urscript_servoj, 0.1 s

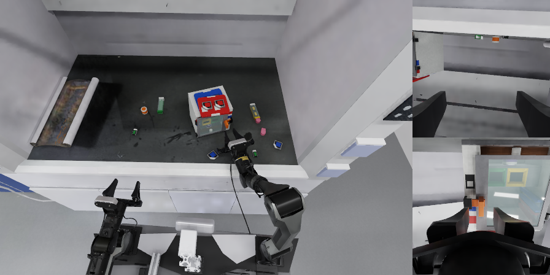R joints 25 104 -40 4 -57 -2, 440 -119 101, 94 34 -1, -34 94 -1, 35. L joints -4 0 3 -1 8 -3, 187 282 90, 99 -8 -7, 7 100 -7, 86. Camera -86 -37 940, 51 2 -86, 6 -100 1
servoj([0.4292, 1.8064, -0.6992, 0.0716, -0.9995, -0.0281]) # right
rq_move(151) # right
servoj([-0.0621, -0.0053, 0.0467, -0.0157, 0.1351, -0.0547]) # left
rq_move(0) # left

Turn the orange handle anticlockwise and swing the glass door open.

servoj([0.4224, 1.8395, -0.7726, 0.0640, -0.9634, -0.0239]) # right
rq_move(154) # right
